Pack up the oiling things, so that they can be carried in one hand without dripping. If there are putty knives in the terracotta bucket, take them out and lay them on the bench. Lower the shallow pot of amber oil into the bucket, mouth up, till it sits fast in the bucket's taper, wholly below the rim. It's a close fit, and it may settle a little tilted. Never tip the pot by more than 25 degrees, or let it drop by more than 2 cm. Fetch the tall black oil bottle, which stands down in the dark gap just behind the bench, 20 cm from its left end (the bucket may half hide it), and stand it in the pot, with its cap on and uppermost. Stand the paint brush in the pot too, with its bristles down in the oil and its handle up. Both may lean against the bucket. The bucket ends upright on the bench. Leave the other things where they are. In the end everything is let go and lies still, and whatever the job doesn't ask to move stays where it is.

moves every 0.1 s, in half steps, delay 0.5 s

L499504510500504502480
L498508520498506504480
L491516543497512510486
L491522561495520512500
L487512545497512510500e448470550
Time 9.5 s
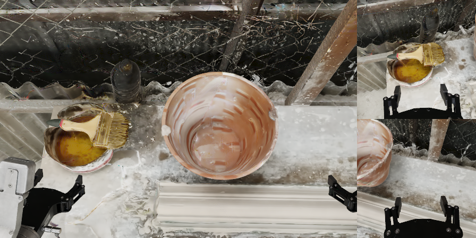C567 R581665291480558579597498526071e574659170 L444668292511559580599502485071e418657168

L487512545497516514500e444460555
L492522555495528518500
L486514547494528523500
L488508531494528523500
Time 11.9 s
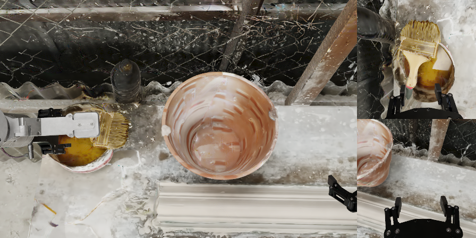C567 R581665291480558579597498526071e574659170 L440680320521592534509533406052e398614224

L495502512499514510500
L499502512497514510500
L497500512497510508500
L499500510498508506500
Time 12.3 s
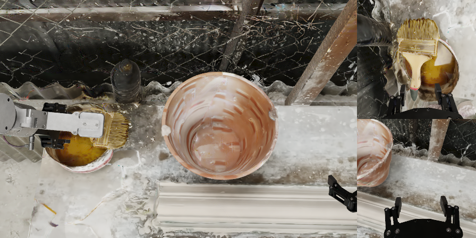C567 R581665291480558579597498526071e574659170 L440681323518594529496530405052e402611229

L498500506
Le500488504
Le498488502
L494498502
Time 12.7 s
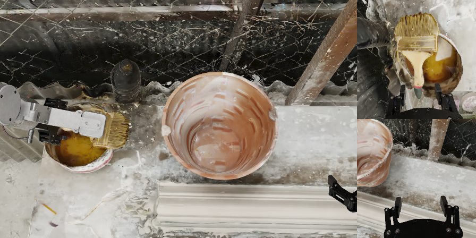C567 R581665291480558579597498526071e574659170 L439681325515595526487528405052e406609232

L496498500
L496498500
hold
hold
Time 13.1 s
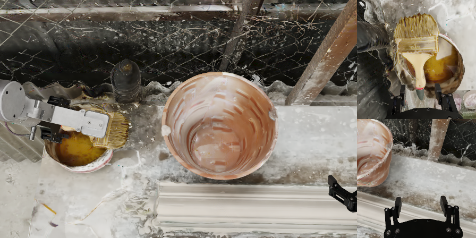C567 R581665291480558579597498526071e574659170 L439682326513596525482527405052e408607234

hold
L502514504
L505530508
L504544506
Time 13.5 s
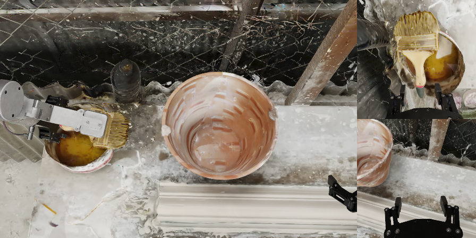C567 R581665291480558579597498526071e574659170 L438682326513596525482527405052e408607234

L504546506
L502540504
L504532504
L502526502
L502520502
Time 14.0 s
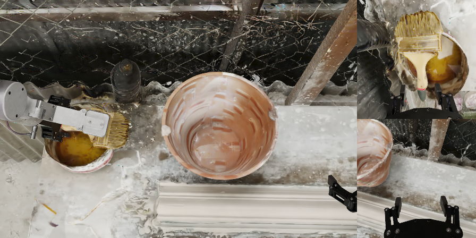C567 R581665291480558579597498526071e574659170 L439685327513596526483528406052e410608235

L500518502
L500518502
L502520500
L502520500
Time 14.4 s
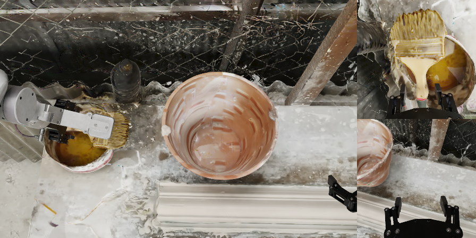C567 R581665291480558579597498526071e574659170 L440691329513596526483528406052e414610237

L500514500
L500506498
L500504498
hold
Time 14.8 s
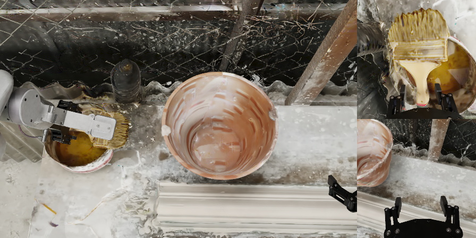C567 R581665291480558579597498526071e574659170 L440694329513596526483528405052e417612238

L498504498
L498504498
hold
hold
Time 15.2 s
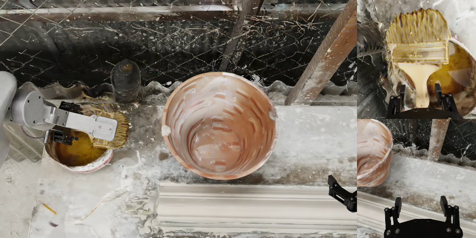C567 R581665291480558579597498526071e574659170 L440696330513596526483528405052e418612238

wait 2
L500500500500500500460
L500500500500500500460
L500500500500500500461
L500500500500500500478
L500500500500500500478
L500500500500500500478
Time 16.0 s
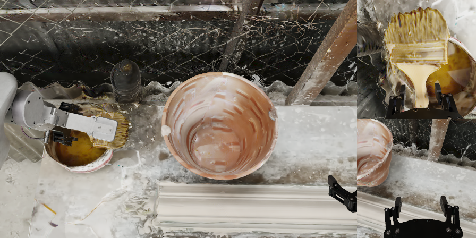C567 R581665291480558579597498526071e574659170 L440697329513596525483527405052e418612238

hold
hold
hold
hold
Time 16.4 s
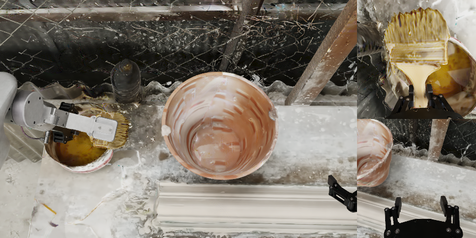C567 R581665291480558579597498526071e574659170 L440697329513596525483527405023e418612238

L500492496
L500484494
L502472480
L504462470
L506464453
L509472439
L508484449
L508494447498500498490
L511500437496498500490
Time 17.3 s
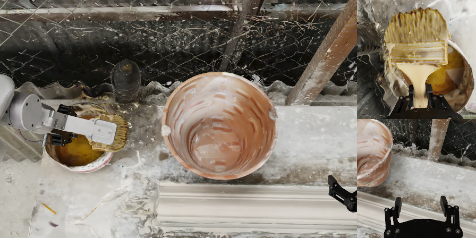C567 R581665291480558579597498526071e574659170 L440694326512596525483527405023e413612235

L511504431494498502490
L509514433492496503490e472490478
L507524431492494503490e476492480
L503522442492496503490
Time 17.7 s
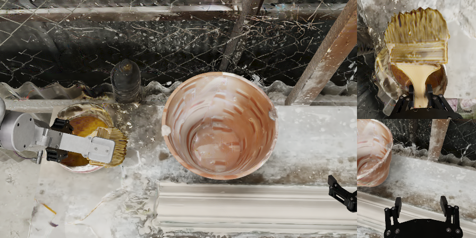C567 R581665291480558579597498526071e574659170 L441689315512596525483527405023e401610228

L504534448492496503490
L500544454494496502490
L499544458494498502490
L498528472
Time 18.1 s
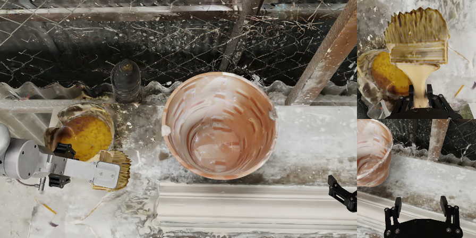C567 R581665291480558579597498526071e574659170 L443692302510597521486522404023e395610223

L501524482
L501526486
L501526486498498500490
L499520488
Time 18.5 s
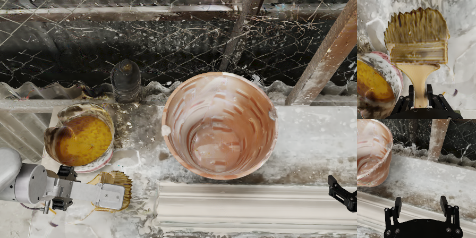C567 R581665291480558579597498526071e574659170 L443699291508598517488517402023e393611220

L499516492
L499512492
L500512496
L500514498
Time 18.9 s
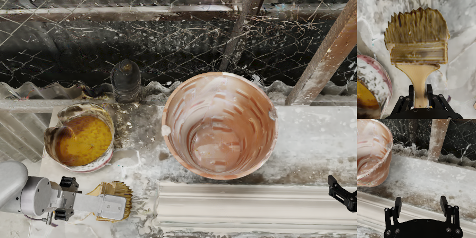C567 R581665291480558579597498526071e574659170 L443705288507599515489516402023e392613219

L502514498
L502510500
L502504500
hold
